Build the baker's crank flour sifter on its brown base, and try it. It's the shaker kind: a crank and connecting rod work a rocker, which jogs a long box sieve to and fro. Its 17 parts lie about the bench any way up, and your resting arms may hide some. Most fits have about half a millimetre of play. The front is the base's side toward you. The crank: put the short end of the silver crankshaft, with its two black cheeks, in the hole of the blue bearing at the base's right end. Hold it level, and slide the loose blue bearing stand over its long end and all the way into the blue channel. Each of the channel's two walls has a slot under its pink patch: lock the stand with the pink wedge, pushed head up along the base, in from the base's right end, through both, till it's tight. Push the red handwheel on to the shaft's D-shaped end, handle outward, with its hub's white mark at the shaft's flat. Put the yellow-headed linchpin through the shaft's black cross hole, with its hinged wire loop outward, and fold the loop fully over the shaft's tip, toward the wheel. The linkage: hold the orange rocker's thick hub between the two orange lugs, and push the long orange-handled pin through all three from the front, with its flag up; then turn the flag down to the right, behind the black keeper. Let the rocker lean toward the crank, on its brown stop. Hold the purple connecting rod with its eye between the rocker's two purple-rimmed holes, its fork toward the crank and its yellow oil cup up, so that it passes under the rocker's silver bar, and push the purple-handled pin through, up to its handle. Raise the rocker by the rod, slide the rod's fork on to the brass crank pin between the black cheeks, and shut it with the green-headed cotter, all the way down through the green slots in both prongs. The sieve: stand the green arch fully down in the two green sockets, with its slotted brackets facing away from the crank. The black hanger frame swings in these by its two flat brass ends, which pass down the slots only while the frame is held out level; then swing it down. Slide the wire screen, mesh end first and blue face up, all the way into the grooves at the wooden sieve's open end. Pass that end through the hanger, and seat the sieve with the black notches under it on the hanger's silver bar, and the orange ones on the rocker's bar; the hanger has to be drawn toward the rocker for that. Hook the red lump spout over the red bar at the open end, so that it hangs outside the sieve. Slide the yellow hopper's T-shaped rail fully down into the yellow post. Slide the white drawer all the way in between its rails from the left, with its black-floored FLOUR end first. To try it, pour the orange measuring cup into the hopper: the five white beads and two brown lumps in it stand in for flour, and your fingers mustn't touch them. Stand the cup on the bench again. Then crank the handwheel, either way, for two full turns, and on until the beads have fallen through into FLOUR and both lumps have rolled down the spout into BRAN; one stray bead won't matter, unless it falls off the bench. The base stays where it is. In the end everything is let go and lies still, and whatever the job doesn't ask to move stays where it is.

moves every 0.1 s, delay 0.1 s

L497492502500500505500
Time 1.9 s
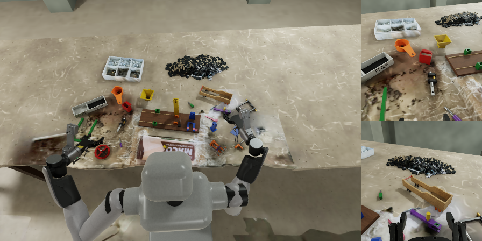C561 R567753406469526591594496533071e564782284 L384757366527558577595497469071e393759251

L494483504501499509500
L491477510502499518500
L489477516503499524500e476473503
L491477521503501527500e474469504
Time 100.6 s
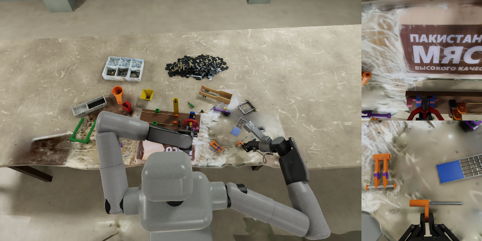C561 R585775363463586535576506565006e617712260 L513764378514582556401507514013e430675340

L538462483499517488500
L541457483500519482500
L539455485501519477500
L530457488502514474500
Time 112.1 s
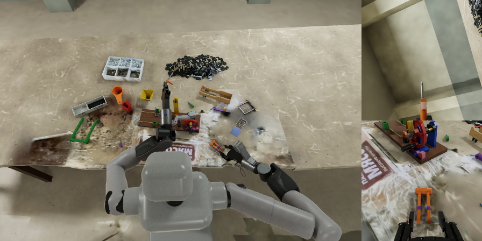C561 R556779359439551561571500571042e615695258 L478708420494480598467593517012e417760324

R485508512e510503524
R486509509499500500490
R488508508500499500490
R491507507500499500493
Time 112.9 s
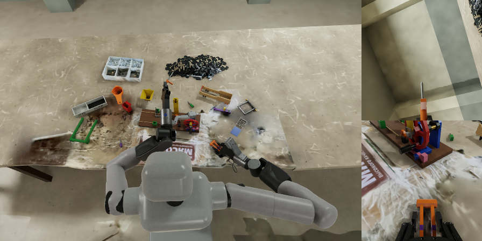C561 R548784365440551561571500570032e619700270 L478708420494480598467593517012e417760324

R500500501500501500492
R499500500500500500471
R500500500500500500474
R500500500500500500475
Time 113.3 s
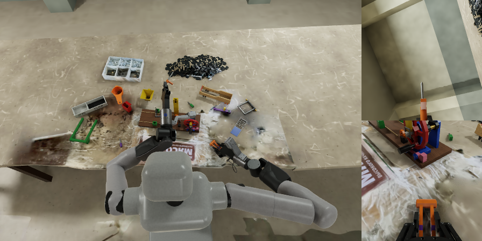C561 R548784365440551562572500570026e619699270 L478708420494480598467593517012e417760324

R500500500500500500475
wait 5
R500493500
R500486500
R500479502501497501490
R500477502502494502490
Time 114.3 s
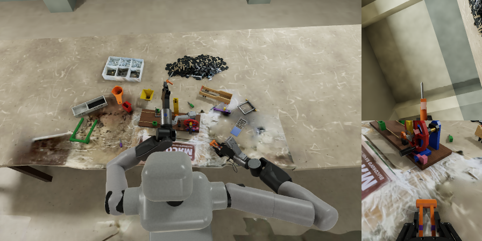C561 R548781365439551560571501571026e619699268 L478708420494480598467593517012e417760324

R502479503503494501490
R503483503502495500490
R503490502
R503496502
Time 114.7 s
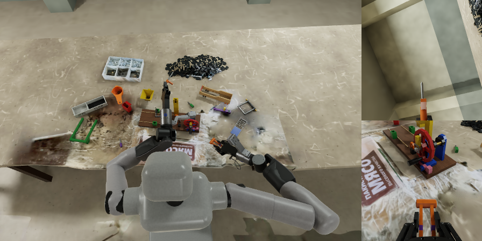C561 R547774365433549556565501576026e618698265 L478708420494480598467593517012e417760324

R501499501
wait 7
R498487502499499500490 L495506493498503498490
R495475504499497499490 L490512485496507497490
R486460511498491497490 L482525482494510496490
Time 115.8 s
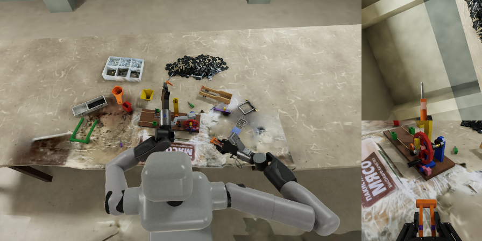C561 R548772365433550555564502576026e618698264 L478709419496481598469593517012e416760324

R479452516496487496490 L477535482493513496490
R472449524496484495490 L473543483491513496490
R468453527495482493490 L471545484491513495490
R464460530495481491490 L470547484491514495490
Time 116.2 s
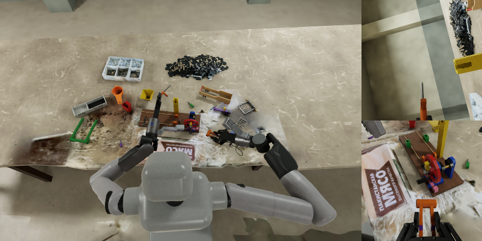C561 R539755371429560536549505587026e620704275 L471723411516491598480597512012e397761305

R462465532496481490490 L468550484490514495490
R459473533495482489490 L468552485490514495490
R456479534495483487490 L468553486490514496490
R451489537496484483490 L472545490491511497490
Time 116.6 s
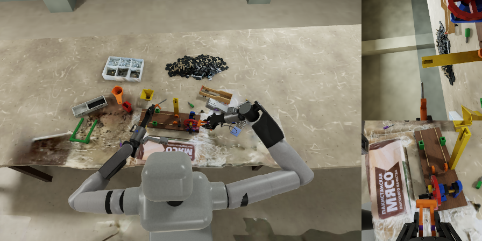C561 R526745382435575513527507596026e615713311 L461741404538500592492600503012e383754284

R448498539496485479490 L478535492493508498490
R448513537498489477490 L489519496496504499490
R449524536500492476490 L494509499e500501495
R457537527501496479490
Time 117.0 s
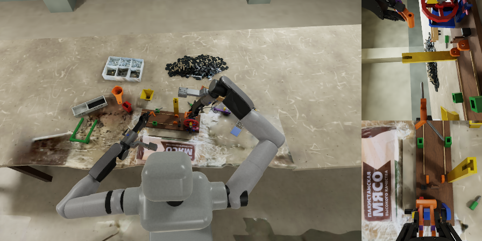C561 R507748397459591501512505599026e591706343 L454752401547506588495600496012e377746276

R465542523502499483490
R477540512501500489490e463498516
R486536505500500494490e478501508
R497519503501500497490
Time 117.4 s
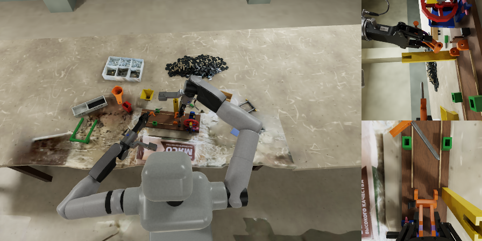C561 R494762405478598503511500599026e571701353 L454752401547506588495600495012e378747275

R500507500
R500502499
hold
hold
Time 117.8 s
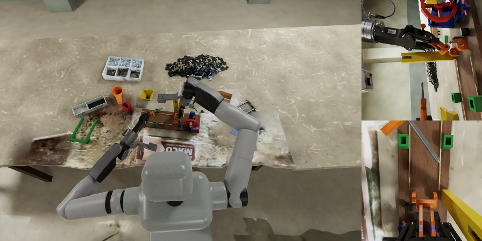C561 R494765405480598503511499599026e570701354 L454753401547506588495600495012e378747275

hold
R500504499
R499505499
R499506499
R499507498e497491500
R499505498e497490499
